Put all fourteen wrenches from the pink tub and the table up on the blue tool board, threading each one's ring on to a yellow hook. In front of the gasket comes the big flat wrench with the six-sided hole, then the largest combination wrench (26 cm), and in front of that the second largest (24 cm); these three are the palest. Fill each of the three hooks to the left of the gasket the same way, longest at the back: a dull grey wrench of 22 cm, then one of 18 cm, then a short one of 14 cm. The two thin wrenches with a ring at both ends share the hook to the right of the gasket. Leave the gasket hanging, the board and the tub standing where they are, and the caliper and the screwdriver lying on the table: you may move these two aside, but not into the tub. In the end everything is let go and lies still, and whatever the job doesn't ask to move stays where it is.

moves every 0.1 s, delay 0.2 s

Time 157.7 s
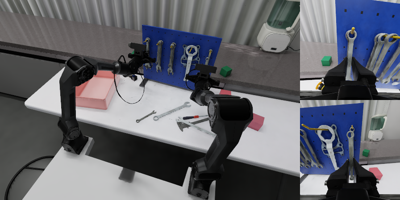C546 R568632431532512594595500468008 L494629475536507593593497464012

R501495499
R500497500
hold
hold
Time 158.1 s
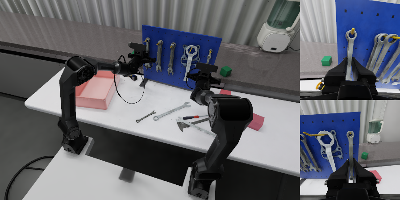C546 R569630431534509594594500466008 L494629475536507593593497464012

hold
hold
hold
hold
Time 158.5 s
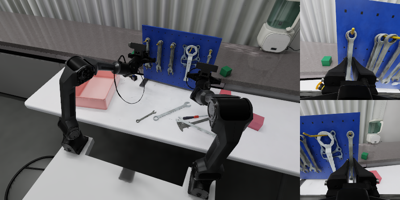C546 R569630431534509594594500466008 L494629475536507593593497464012

hold
R500498506 L500500500500500500516
R501497513501500500493 L500500500500500500516
R501498511 L500500500500500500512
R500505507 L501502500
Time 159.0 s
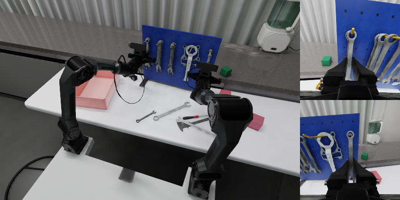C546 R570627433534507594594501466008 L493628475536507593593497464025

R499508503 L498505486498501501500
R499508502 L495508473497502501500
R499507502 L485510457494506502500
R499506502 L477511449491509503500
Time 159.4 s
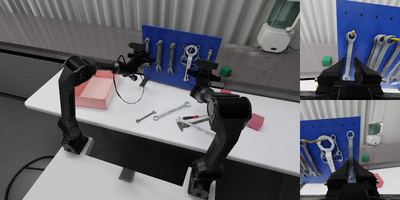C546 R570627434534506594594501466008 L492628472537507593593497463026

R499504501 L460516447483512506500
R500502501 L448523447475514509500
L434531454470509511500
L429537459468504513500
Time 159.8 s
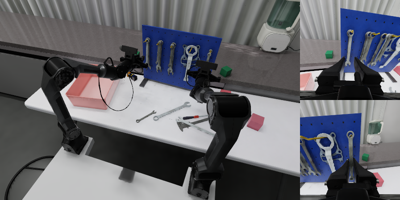C546 R569629434534508594594501466008 L481628455547520586588496453026

L432539465468499514500
L452535475475497512500
L447537477473493513500
L440539476470489516500
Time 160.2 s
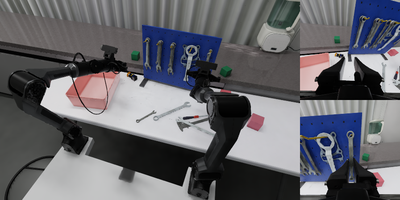C546 R569629435534508594594501466008 L458632444545546577588494452026

L433540472466486517500
L448533475470487513500
L463528480475489510500
L483523487482493504500
